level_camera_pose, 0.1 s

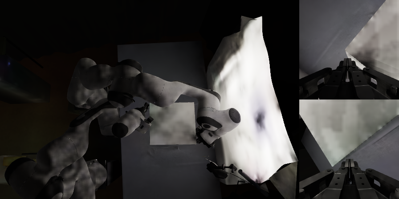R -26 1255 239, 32 83 45, -54 55 -63, 1. L 263 1266 65, -29 92 -27, -64 2 76, 1. Camera 1499, 0 97 23, 100 0 0
R494814310532583545446555437001 L566817266471592473436502576001

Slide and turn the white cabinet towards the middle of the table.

R490813308532584545446555436000 L568814267472592473435503576000
